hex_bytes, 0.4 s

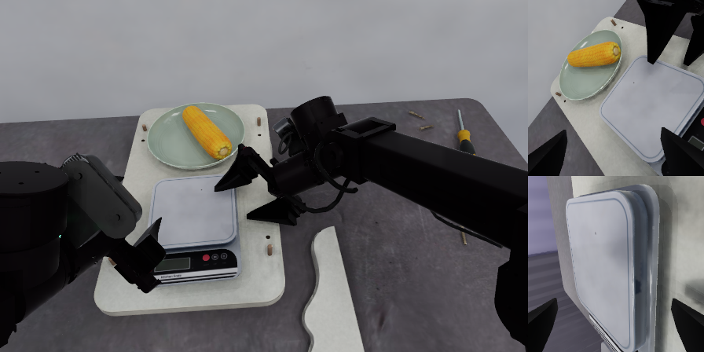R -44 471 362, -84 54 -4, 54 84 0, 87. L -159 356 270, 21 52 83, 67 54 -51, 67. Camera 605, 0 75 66, 100 0 0

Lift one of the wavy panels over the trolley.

72E7E06087138037F100D9107EF8648607CE667416
